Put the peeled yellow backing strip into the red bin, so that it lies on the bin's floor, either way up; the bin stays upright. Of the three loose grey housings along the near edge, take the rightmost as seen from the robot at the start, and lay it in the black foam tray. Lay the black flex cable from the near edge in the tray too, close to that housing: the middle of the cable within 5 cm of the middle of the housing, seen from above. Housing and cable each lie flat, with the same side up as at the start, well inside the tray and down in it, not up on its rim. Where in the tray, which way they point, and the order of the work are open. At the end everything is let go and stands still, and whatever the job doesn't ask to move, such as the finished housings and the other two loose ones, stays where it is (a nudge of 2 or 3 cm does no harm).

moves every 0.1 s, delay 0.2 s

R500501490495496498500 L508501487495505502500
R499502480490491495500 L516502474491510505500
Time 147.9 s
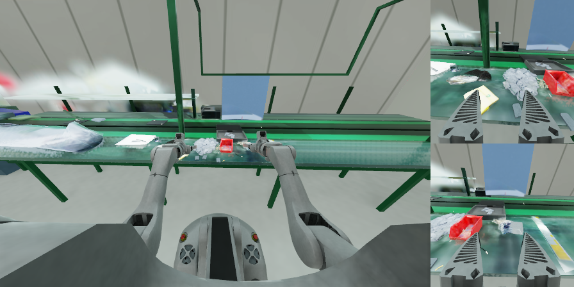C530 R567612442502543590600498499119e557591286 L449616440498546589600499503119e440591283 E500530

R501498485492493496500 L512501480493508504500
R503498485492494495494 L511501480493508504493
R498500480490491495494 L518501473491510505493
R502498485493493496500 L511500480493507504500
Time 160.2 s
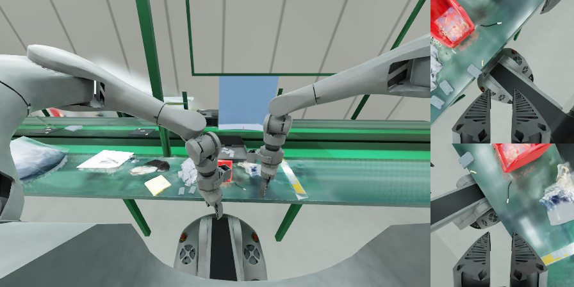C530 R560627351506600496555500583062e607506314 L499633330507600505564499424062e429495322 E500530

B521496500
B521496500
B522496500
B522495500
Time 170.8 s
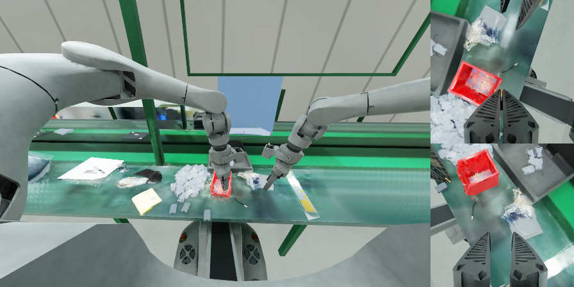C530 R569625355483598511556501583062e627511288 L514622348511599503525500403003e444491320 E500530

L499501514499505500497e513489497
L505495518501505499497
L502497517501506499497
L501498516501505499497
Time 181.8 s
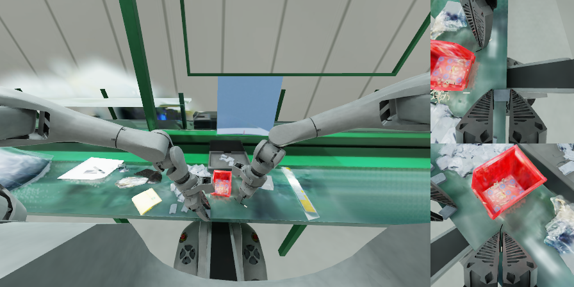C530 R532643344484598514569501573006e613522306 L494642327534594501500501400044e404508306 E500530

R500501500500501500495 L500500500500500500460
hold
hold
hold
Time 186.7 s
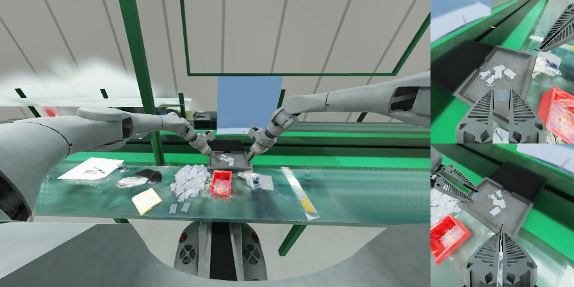C530 R552618397477591535583500556006e615520304 L507628414555579525541500409044e432521323 E500530

L500514504500500501490
L499527508500500503490
L500527504
L502520500
L500511499
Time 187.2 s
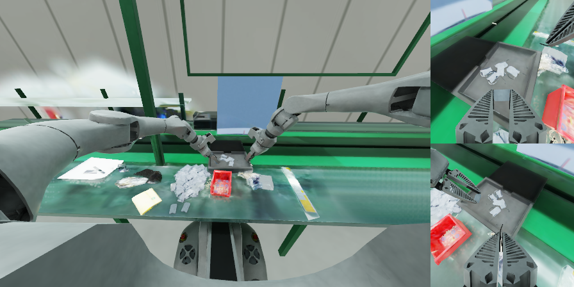C530 R552618397477591535583499556006e615520304 L507635416553581525542501409044e436524323 E500530

L500504499
L500501500500501500514
L499501500500501500512
L499501500500500501511
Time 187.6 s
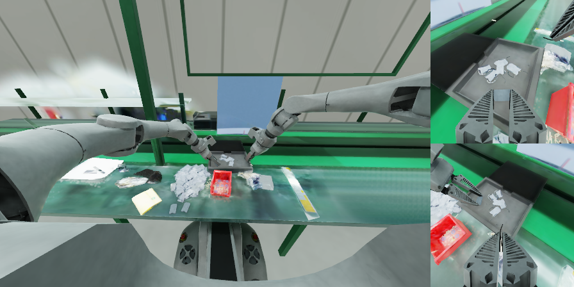C530 R552618397477591535583499556006e615520304 L507638416554581525542500409045e438526324 E500530

hold
hold
hold
hold
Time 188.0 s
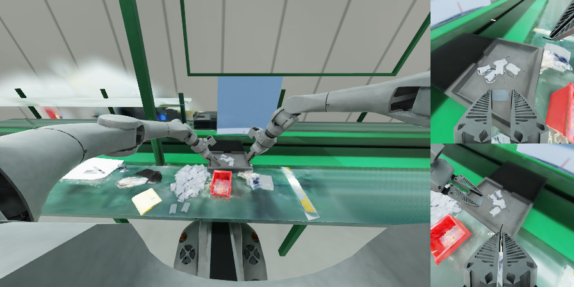C530 R552618397477591535583499556006e615520304 L507638416554581525542500409054e438526324 E500530

L496486497
L494471494
L496473496
L491475494
L485473488
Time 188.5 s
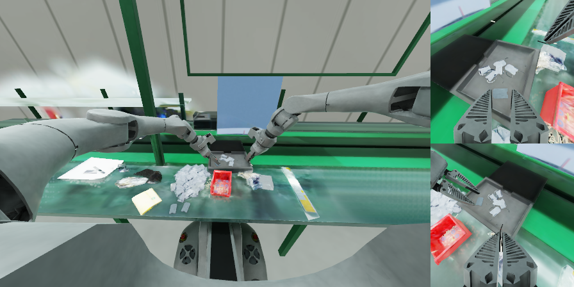C530 R552618397477591535583499556006e615520304 L505631414553581525541501409054e432521322 E500530

L483473489
R487502506 L478482488e468493486
R475504513 L472489485e465498483
R470507512 L469497483
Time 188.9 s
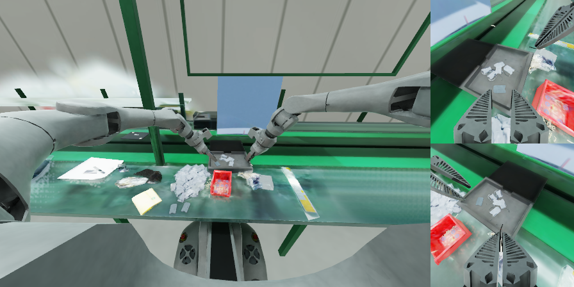C530 R552618399478591535583499556006e613520306 L499621410553581525541501409054e422516318 E500530

R469508513 L469496483
R467508514 L468493483
R468507513 L470493485
R468507513500500501495e475512514 L471492485
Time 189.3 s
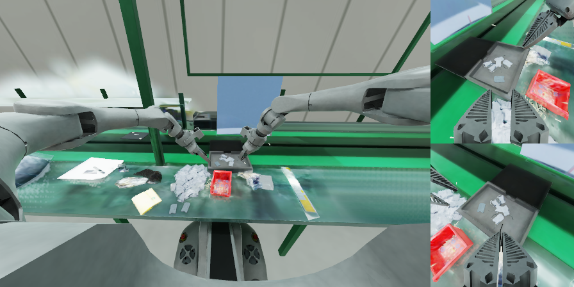C530 R540620405478591535583499556006e605522312 L486620403553581525542500409054e410514312 E500530

R467507514e472514514 L470491484
R472512509 L472492485
R473514510 L485494493
R473514509 L496497498
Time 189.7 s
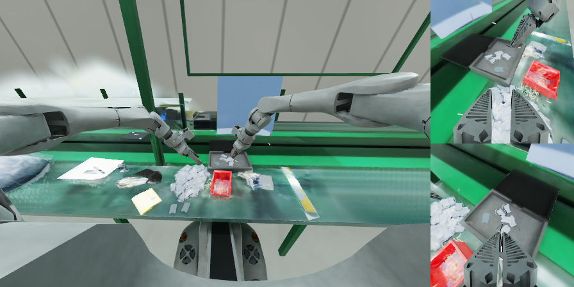C530 R529622411477590536583499555006e594525318 L474618397553581525542500409054e402513305 E500530

R476513508 L502498499
R484509504 L502499499
R487508503 L502499500
R488509504 L502499500
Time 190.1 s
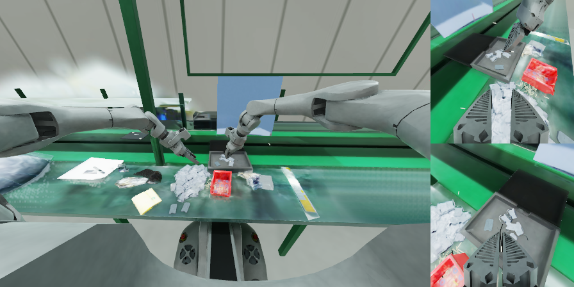C530 R521626415477591535583499556006e584529321 L473617396553581525542500409054e400512303 E500530

R488509504
R490508503
R491507502
R493506502
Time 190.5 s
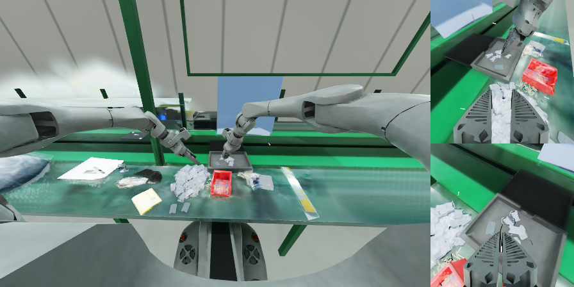C530 R518628416477591535583500556006e580530322 L473617396553581525542501409054e400512303 E500530

R494506502
R494506502
R494506502
R496505501
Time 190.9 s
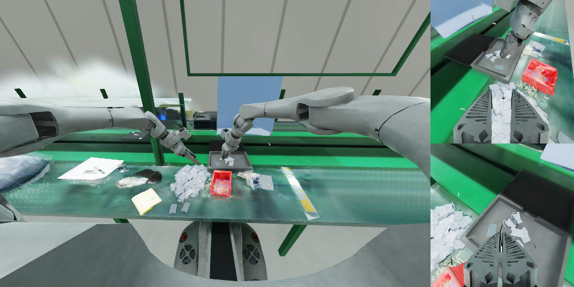C530 R515629417477591535583500556006e576532323 L473617396553581525542501409054e400512303 E500530

R498504500
R499503500
R500503500
R500503499
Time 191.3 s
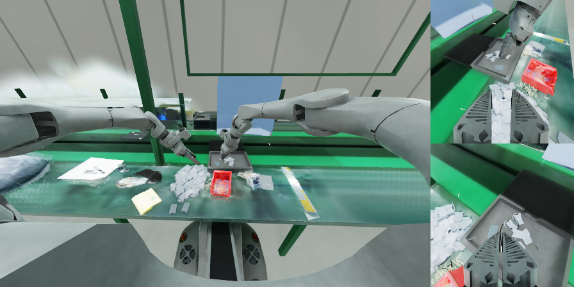C530 R514630418477591535583500556006e575532323 L473617396553581525542501409054e400512303 E500530

R500503499
R500502500
hold
hold
hold
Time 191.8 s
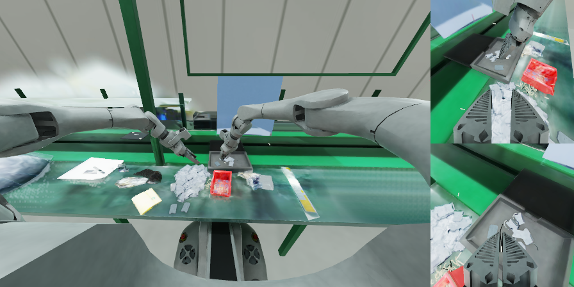C530 R514631418477591535583500556006e575533323 L473617396553581525542501409054e400512303 E500530

hold
R499510500
R499520500
R499519498
R499514498
R500506500
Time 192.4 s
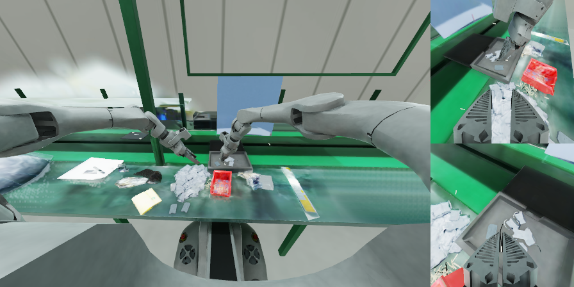C530 R514636418477591535583500556006e574535322 L473617396553581525542501409054e400512303 E500530

R500502500
R500500501500500501514
R501500501500500501508
R502500501500500500506
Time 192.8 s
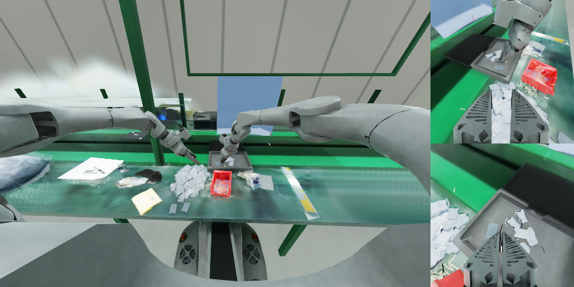C530 R513638417476591535583500556007e573537322 L473617396553581525542501409054e400512303 E500530

hold
hold
hold
R504481496500500500509
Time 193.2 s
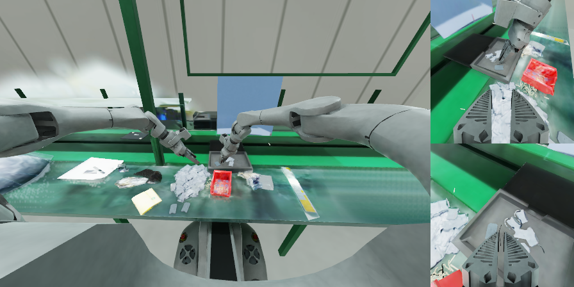C530 R514638418476591535583500556014e576535322 L473617396553581525542501409054e400512303 E500530

R507463492500500500509
R514452487500500501524
R523452481500500501520
R531456476500500500529e547482487
R534459474500501500521e547487483
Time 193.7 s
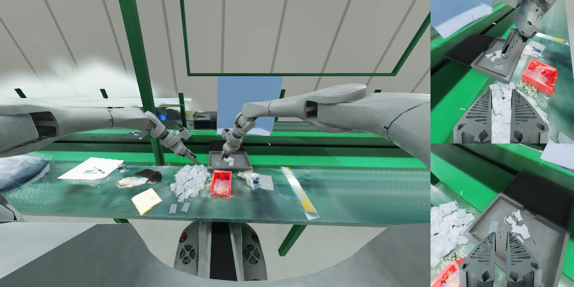C530 R519623412476591535583500556040e585528321 L473617396553581525542501409054e400512303 E500530

R524480482499501500510
R508492495
R499496499
R498497499
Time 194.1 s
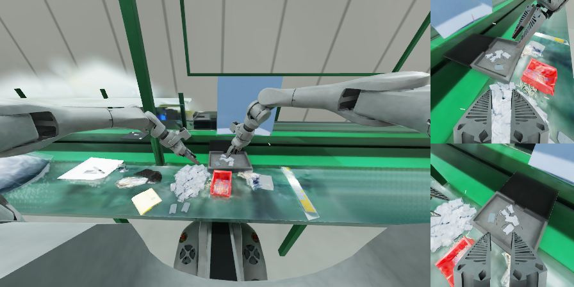C530 R528614405477591535583500555059e597524317 L473617396553581525542501409054e400512303 E500530

R498497499
R498497499
R498498499
R498499499
hold
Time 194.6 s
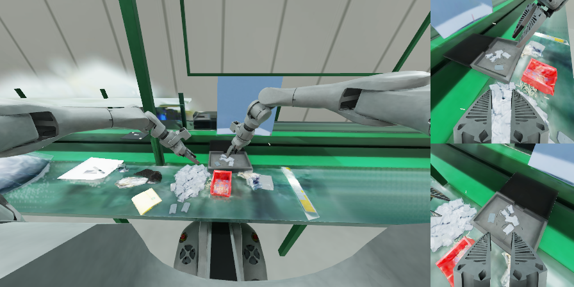C530 R528613405477591535583500556059e598524317 L473617396553581525542501409054e400512303 E500530

hold
hold
hold
hold
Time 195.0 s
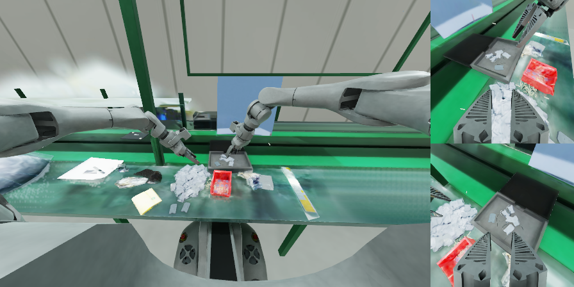C530 R528613405477591535583500556059e598524317 L473617396553581525542501409054e400512303 E500530

hold
hold
hold
hold
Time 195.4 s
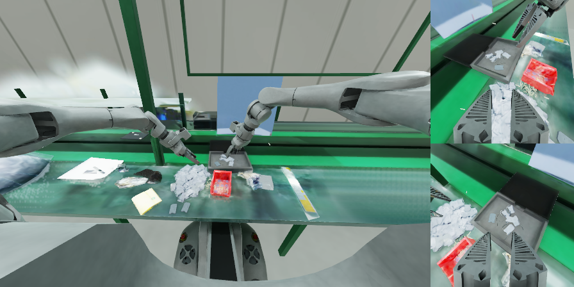C530 R528613405477591535583500556059e598524317 L473617396553581525542501409054e400512303 E500530

hold
hold
hold
hold
